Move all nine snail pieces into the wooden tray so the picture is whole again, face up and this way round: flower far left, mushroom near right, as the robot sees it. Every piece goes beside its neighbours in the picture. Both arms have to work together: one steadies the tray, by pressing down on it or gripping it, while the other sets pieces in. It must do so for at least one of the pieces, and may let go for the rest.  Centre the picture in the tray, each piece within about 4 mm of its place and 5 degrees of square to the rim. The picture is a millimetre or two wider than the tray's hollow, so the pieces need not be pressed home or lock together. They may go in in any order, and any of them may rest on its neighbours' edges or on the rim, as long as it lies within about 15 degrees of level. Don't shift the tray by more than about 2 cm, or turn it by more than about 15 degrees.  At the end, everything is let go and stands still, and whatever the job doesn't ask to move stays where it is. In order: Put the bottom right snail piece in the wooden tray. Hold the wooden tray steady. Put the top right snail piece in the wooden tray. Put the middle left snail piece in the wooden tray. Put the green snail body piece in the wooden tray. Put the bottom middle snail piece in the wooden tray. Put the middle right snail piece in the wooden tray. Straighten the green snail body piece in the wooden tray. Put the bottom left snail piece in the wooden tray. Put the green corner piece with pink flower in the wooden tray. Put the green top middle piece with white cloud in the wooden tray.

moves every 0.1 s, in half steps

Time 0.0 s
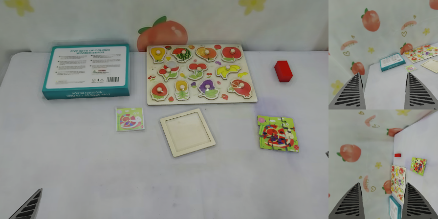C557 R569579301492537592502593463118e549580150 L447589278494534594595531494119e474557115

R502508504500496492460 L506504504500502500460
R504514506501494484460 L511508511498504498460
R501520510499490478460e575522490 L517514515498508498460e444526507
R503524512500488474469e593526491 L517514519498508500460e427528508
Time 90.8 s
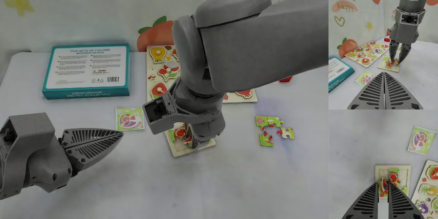C557 R523639321506599512467491594026e580518272 L485621312571548551558500419000e411578185

R498508502
R500506502
R500506502
R500506502
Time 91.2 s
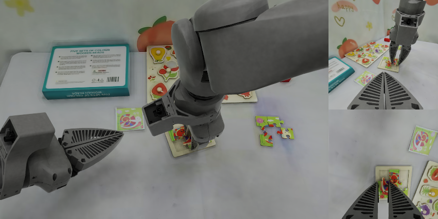C557 R523640321506599512467491594026e580519272 L485621312571548551558500419000e411578185

R500504504
hold
hold
hold
hold
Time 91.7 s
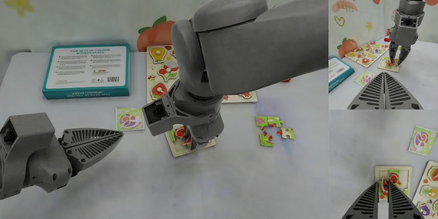C557 R523640321505599512467491594026e580519272 L485621312571548551558500419000e411578185

R502500502502502500509
R502500500502502500509
R502500496500500500507
R498500494
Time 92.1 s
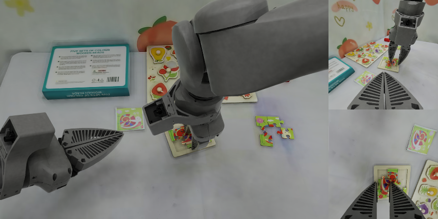C557 R523640322505599513468489594033e580519272 L485621312571548551558500419000e411578185

R498500494
R500500494
R500496496
R500490496
R498484496
R498480494
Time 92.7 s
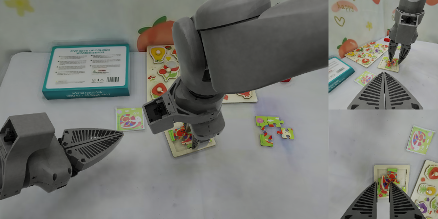C557 R523639322505599513467489594033e580518272 L485621312571548551558500419000e411578185

R498484494
R500492494
R502496494
R502498494
R502498494
R500498494
R500498494
R500498494
R500498494
R500498494
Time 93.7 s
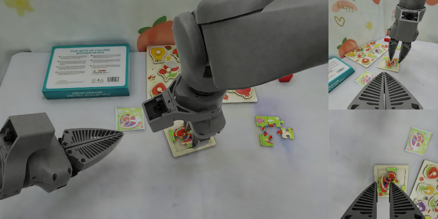C557 R523637322505599513467489594033e581517272 L485621312571548551558500419000e411578185

R500498496
hold
hold
R530502508498506500500e512498499
R602506530494520500500e550492493
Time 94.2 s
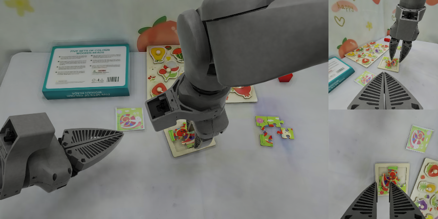C557 R528638322506599511470491595033e584516271 L485621312571548551558500419000e411578185

R689510551490536501500e595484482
R741506554490550507500e626482467
R744502536491552514500e633482452
R710500514493546514500e613488449
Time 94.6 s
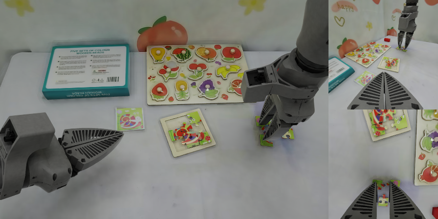C557 R572640328503600501501499600033e604514265 L485621312571548551558500419000e411578185

R634496504497530510500e572494460
R558496503500512506500e531498482
R514498505
R504500504
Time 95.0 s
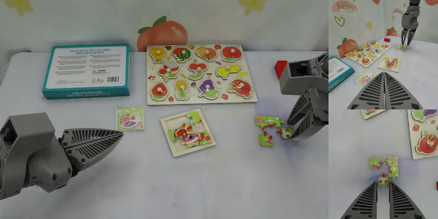C557 R583640328500600500510500599033e612513261 L485621312571548551558500419000e411578185

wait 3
R498502502
R496500502
R492508502500496500500
R492514502
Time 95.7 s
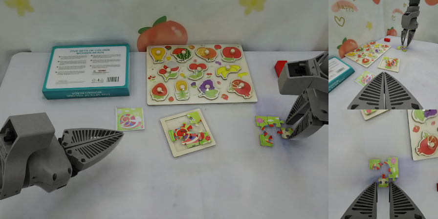C557 R583640328499600500509500600033e612513261 L485621312571548551558500419000e411578185

R494512502
R498510504
R500512506
R500512504
